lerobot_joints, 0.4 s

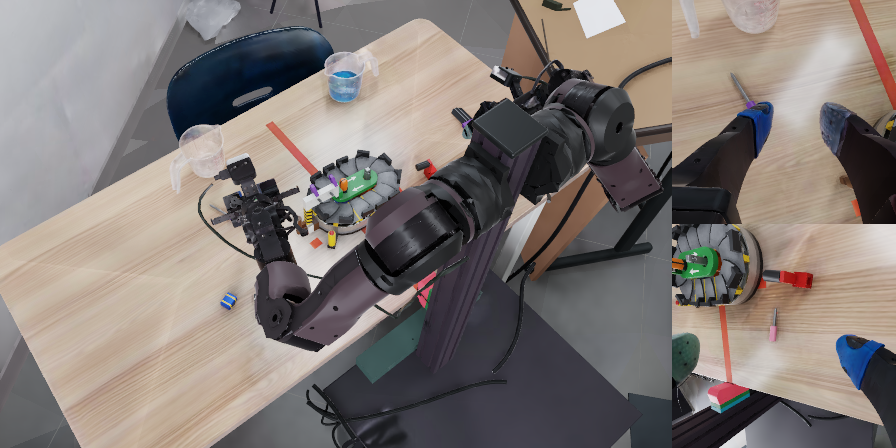R joints -22 29 35 103 75 10 -71, 222 -242 156, 45 49 -74, -4 -82 -57, 92. L joints -25 -42 38 80 -52 2 20, 393 189 127, 76 -25 -59, -25 -96 9, 32. Camera -261 462 1105, 43 -31 -85, -59 -81 0
{"right_j1.pos": -21.7, "right_j2.pos": 29.5, "right_j3.pos": 35.1, "right_j4.pos": 103.3, "right_j5.pos": 74.7, "right_j6.pos": 9.6, "right_j7.pos": -70.6, "right_grip.pos": 100, "left_j1.pos": -25.0, "left_j2.pos": -42.5, "left_j3.pos": 38.2, "left_j4.pos": 79.7, "left_j5.pos": -51.8, "left_j6.pos": 1.6, "left_j7.pos": 19.6, "left_grip.pos": 35}

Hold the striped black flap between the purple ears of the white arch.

{"right_j1.pos": -21.7, "right_j2.pos": 29.5, "right_j3.pos": 35.1, "right_j4.pos": 103.3, "right_j5.pos": 74.7, "right_j6.pos": 9.6, "right_j7.pos": -70.6, "right_grip.pos": 100, "left_j1.pos": -32.0, "left_j2.pos": -34.0, "left_j3.pos": 39.5, "left_j4.pos": 75.6, "left_j5.pos": -50.1, "left_j6.pos": 18.7, "left_j7.pos": 31.4, "left_grip.pos": 35}
